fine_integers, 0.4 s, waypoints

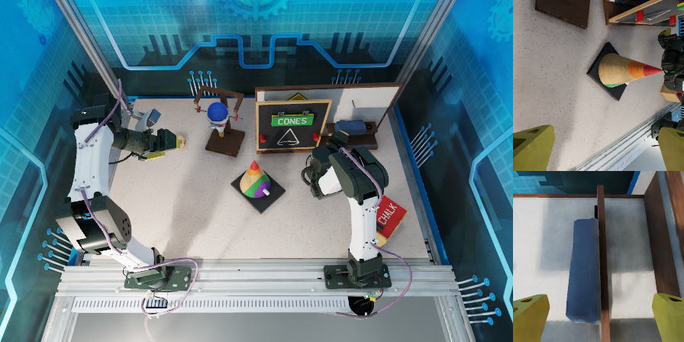R 453 -311 99, 76 -65 -6, -7 2 -100, 74. L 316 255 265, 24 -65 -72, -12 -76 64, 75. Camera -158 -4 961, 50 0 -87, -1 -100 -1
45250,-31108,9877,-8470,17603,-16816,7427,31639,25520,26511,24011,-399,3525,7481

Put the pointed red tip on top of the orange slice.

44418,-30871,11234,-8023,17505,-16815,7523,31652,25501,26538,24013,-399,3525,7528
